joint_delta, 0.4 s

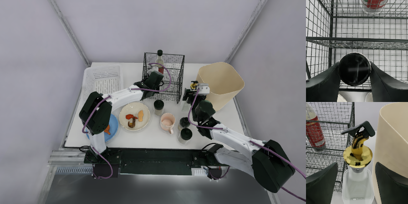R joints 34 63 22 43 33 -2, 332 -190 221, 100 3 5, 3 -100 1, 60. L joints -42 108 79 -15 -30 -25, 413 34 130, 81 -4 -59, -6 -100 -2, 42. Camera -123 10 837, 51 2 -86, 2 -100 -1

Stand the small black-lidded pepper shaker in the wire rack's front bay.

R500498500500500500496 L502498500500504500458
